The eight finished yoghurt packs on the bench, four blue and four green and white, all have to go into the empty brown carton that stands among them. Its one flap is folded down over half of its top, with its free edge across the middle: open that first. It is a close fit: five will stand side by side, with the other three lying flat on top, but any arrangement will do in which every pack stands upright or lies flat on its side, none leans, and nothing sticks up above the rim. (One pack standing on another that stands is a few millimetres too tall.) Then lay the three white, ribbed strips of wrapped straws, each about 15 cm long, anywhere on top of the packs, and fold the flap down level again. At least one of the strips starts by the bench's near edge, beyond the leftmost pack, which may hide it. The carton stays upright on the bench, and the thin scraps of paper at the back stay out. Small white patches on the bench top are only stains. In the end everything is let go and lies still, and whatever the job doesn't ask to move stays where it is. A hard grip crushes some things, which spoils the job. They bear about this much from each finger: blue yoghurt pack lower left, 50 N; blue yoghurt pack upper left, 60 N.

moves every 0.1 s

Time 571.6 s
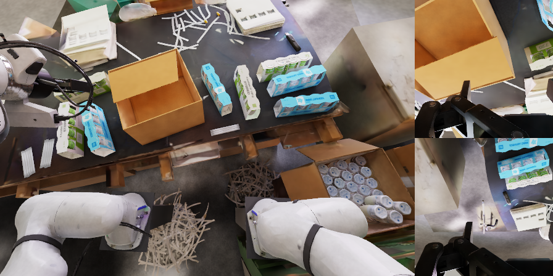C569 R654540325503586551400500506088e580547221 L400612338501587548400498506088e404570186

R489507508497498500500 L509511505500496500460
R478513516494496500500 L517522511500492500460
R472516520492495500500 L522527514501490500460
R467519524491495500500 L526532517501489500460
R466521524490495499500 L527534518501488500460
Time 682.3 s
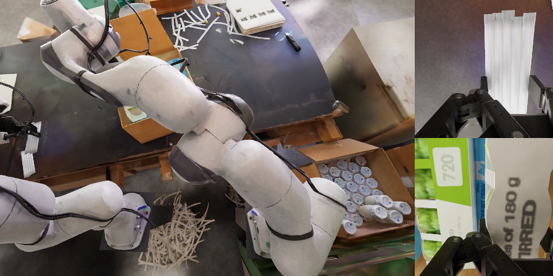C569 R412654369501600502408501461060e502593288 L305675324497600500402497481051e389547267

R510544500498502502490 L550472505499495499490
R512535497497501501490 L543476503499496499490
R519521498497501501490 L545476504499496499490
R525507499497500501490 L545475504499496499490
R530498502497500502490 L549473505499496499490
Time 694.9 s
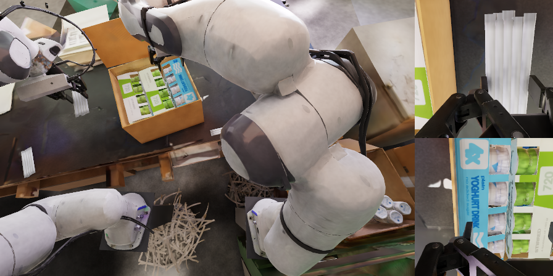C569 R462641381487599495408486463088e531559282 L372645351499600499407498463051e406542241

hold
hold
hold
R498500500
hold
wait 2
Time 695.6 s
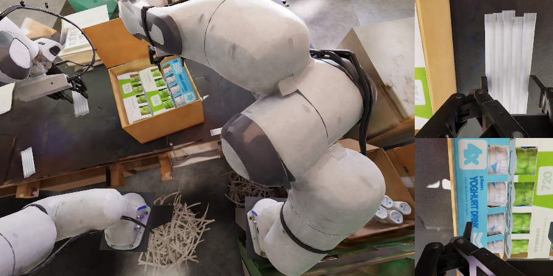C569 R461641381486599494408485463088e531559282 L372645351499600499407498463051e406542241

hold
R514501498501493500500 L514500505
R527501496502487499500 L528500511
R535500494502485499500 L536500514
R541499493502484499500 L543501517
R544498492503483498500 L546501519
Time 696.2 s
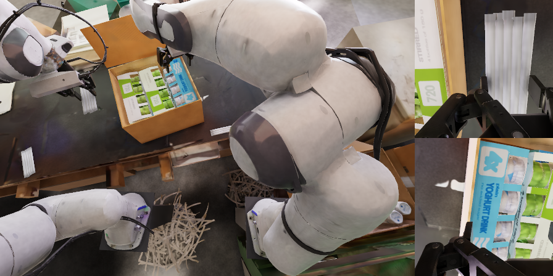C569 R469642381486599492414484451088e534557281 L380645353498600499406497465051e407542242

R545498491504482498500 L547501520
R547499491504481497500 L548501521
R548500492505481497500 L548501521
R549501493506481496500 L548501521
R548501494506481496500 L548501521
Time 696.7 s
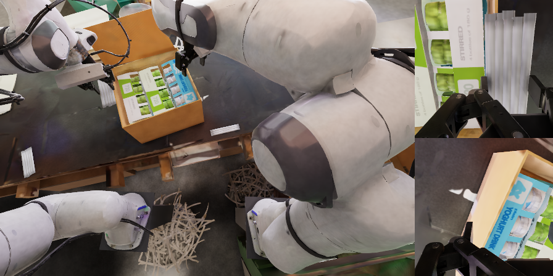C569 R485641377487599490430484431088e542552275 L399645361498600499406497465051e409542247

R547502494506481496500 L548501521
R546502494506481496500 L548501521
R544504493506481496500 L548501521
R543505492506481496500 L548501521
R541506490506482496500 L548501521
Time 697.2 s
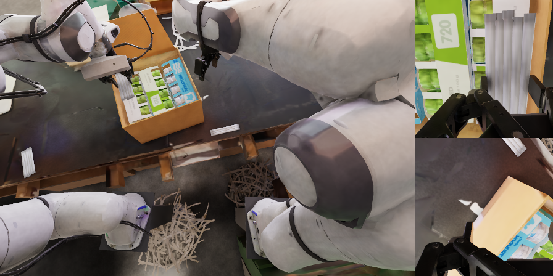C569 R499642373490599490448486416088e548549270 L416645368497600499406497465051e410542253

R539509488506481496500 L548506521
R538510486506481496500 L547511520
R536511485506481496500 L546514519
R534513483506480496500 L538525517
R533515481507480496500 L530535516501498498490
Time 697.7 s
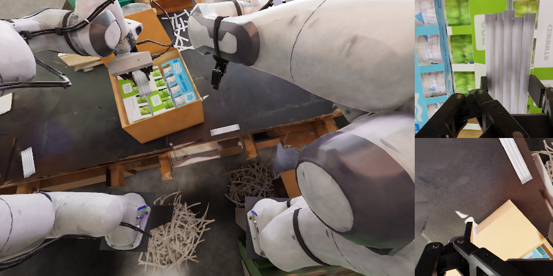C569 R510647367493599491469489405088e552546264 L431649374498600498406497465051e412544263

R531515480507481496500 L523541513501498499490
R529519476506479497500 L515545509
R528522472506478497500 L509546506
R525519476506481497500 L505538503
R524521475506481497500 L502524500
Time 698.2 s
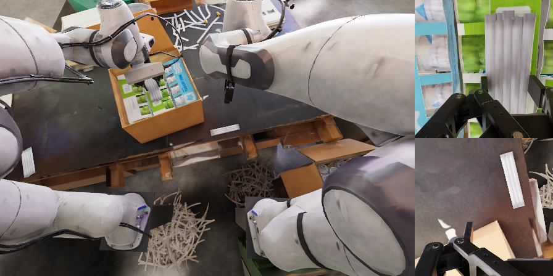C569 R518655357495600493493492401088e557544257 L436665377500600497406499465051e413546273

R522522473506480497500 L501511499502498501490
R523524470507478497500 L500502499503498501515
R523526468507477497500 L500499499503498501515
R520521472506480497500 L500499498503498501515
R515511482505486498500 L500499498503498501506
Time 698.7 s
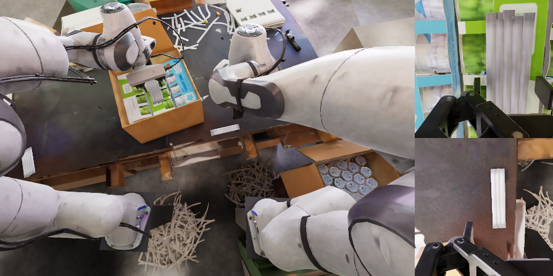C569 R524666346498600495517495402088e560543250 L436667377500600497407499464066e413547274

R510502492505491498500 L499499497
R507497500505495498500 L498485496
R505496504505496498500 L497469496
R505496505504497498500 L493455495
R504496505504497498500 L489447493
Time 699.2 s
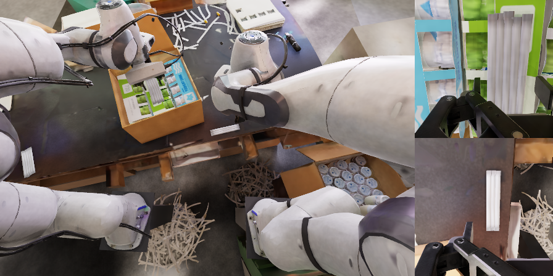C569 R525667343498600496521496402088e562542248 L436661377499600500407499463066e413545270

R504496505504497498500 L488445492
R503497504503498499500 L477457489
R501497501 L468470485
L460481483
L455490480
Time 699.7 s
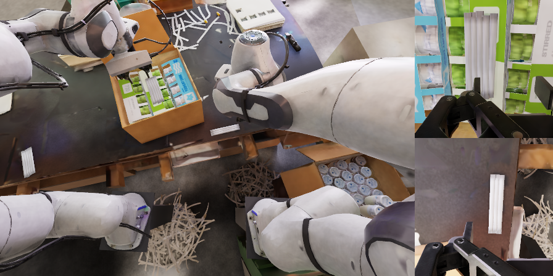C569 R526666345500600499523499403088e563542247 L427647374498600501408498461066e411543260

L453494477
L454495475498502499500
L454495474
L455495475
L455495475
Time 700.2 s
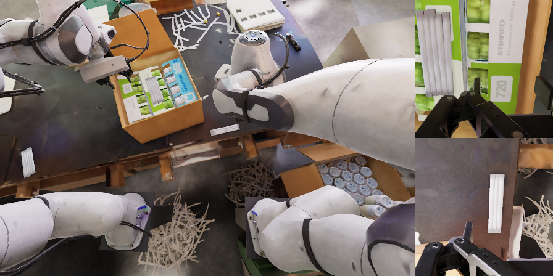C569 R526666344499600499524499403088e563542247 L409647367499600500408498460066e409542253

L455496475499502499500
L454496474
L454496474
L454497474500502500523
L455498474500502500523
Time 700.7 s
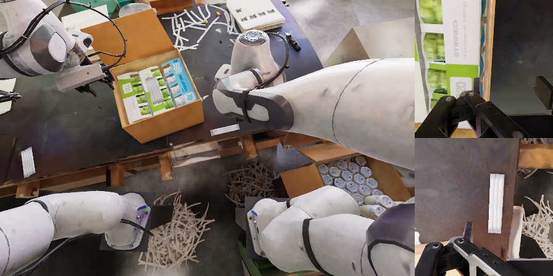C569 R526666344499600499523499403088e563542247 L392647359499600499409499459073e407542247

L456498474500502500521
L456500474500502500509
L456500474
L456501475
L456502475
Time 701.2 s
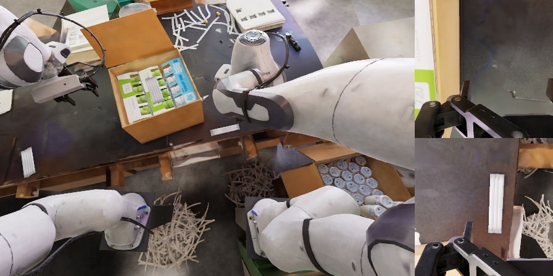C569 R526666344499600499523499403088e563542247 L376649350499600498409498458088e406542242

L456502475
L457502476
L457502475502502500500
L457502476
L457502475
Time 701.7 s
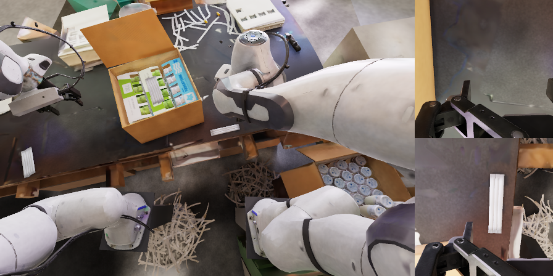C569 R526666344499600499523499403088e563542247 L360652342500600498410499457088e405543240

L456502475
L456502475501502501500
L456502476
L456502476
L455503477
